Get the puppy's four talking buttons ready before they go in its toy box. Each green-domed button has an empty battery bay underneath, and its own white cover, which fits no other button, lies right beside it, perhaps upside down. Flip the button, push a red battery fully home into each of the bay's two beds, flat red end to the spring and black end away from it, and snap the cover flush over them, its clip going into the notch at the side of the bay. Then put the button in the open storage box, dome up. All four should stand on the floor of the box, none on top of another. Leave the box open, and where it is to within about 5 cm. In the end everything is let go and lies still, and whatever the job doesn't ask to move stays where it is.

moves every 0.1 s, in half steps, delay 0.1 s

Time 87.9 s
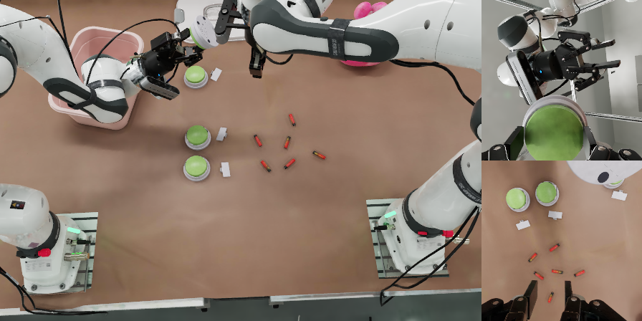C567 R511715398500600496524504597031e609628332 L473701418585447507550584522066e372643354

R518676455502580500500 L429526525541492598490
R514676459502580500500 L426526532542498594490
R510678464504578498500 L424526538540502590490
R503680470504578498500 L424528544540508586490
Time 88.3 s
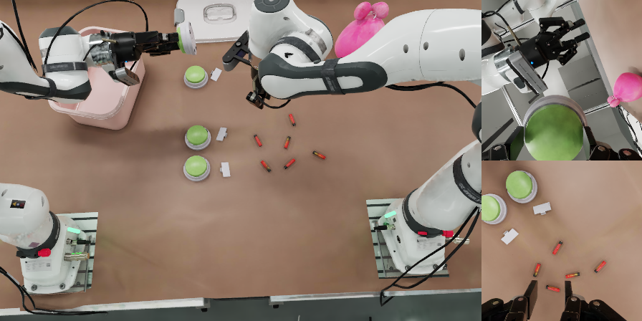C567 R515742392500600497560502580031e608629332 L460710422600498508498590544066e367631331

R497684470504578498500 L423526552540512584490
R493682474502570500500 L423526558538518580490
R491678478502560500500 L421528564536522578490
R489648485500544502500 L419532566532526574490
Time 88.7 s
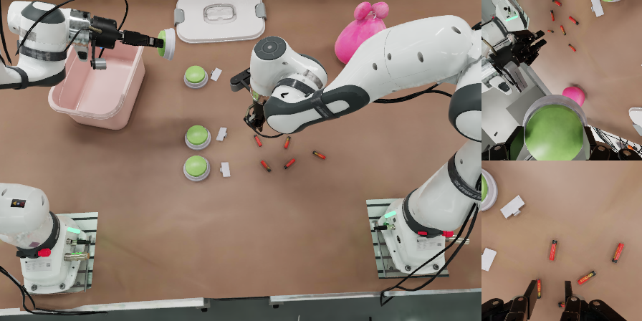C567 R517768387501600500584499554031e600632339 L444719427590543508462568562066e366629321

R486620495500530502500 L417534570531528572490
R486572503500518504500 L415536570529532569490
R486534507502512504500 L414540572527534569490
R486508507502510504500 L414546576523536569490
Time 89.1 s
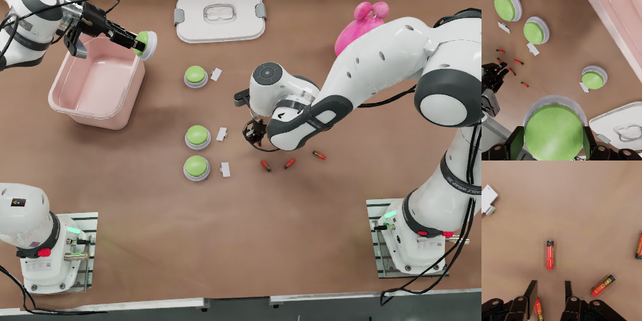C567 R517786385502600499590499543031e592637348 L427727434566575507450537578066e365629321

R484496507502508502500 L416552580519538569490
R484494507502508502500 L416556582513540569490
R486496507502508502500 L416558586509542570490
R490498506502506502500 L424558584505540566490
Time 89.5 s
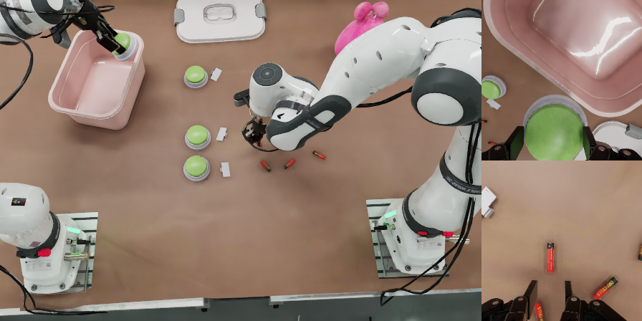C567 R516786385501600499591499542031e591638348 L409735440534594507458508590066e365630325

R494500504 L432556583503536562490
L459572568500526544490
L479590553497516528490
L500614542497508514490
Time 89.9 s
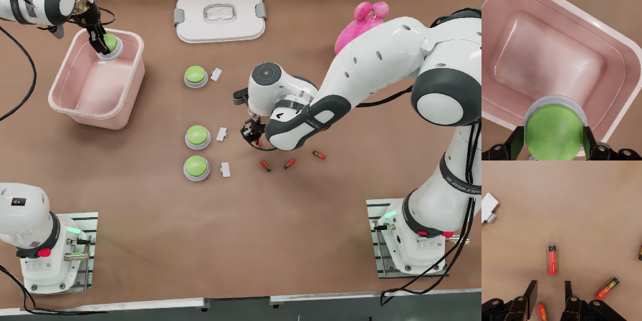C567 R516786386501600500592500540031e591638348 L396744447505600506474495596066e366632334

L508634536498504508490
L513648531
L513654525
L513632523
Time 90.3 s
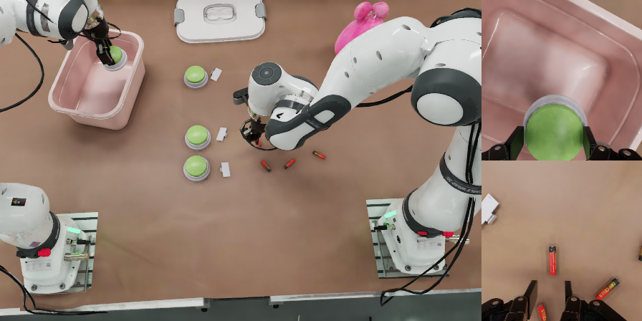C567 R515786386500600500592500540031e591638348 L395762449503600506477495597066e366637345

L511610523
L511568523
L511536525
L511512525
